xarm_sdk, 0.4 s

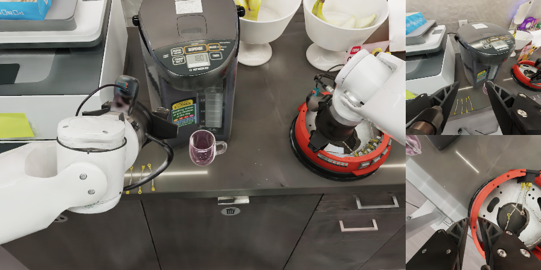R 521 -279 71, 12 12 -99, 67 -74 0, 11. L 463 91 306, 78 -16 -60, -21 -98 -2, 51. Camera 17 12 869, 57 -3 -82, -6 -100 0
right.set_servo_cartesian([520.7, -279.4, 70.5, -179.8, -9.9, 42.1])
right.set_gripper_position(111)
left.set_servo_cartesian([463.0, 91.1, 306.0, -178.3, -53.0, -13.7])
left.set_gripper_position(495)

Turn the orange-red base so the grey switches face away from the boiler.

right.set_servo_cartesian([507.9, -295.7, 71.6, -179.9, -6.9, 52.8])
right.set_gripper_position(0)
left.set_servo_cartesian([449.5, 93.3, 248.0, -179.7, -48.1, -7.4])
left.set_gripper_position(426)
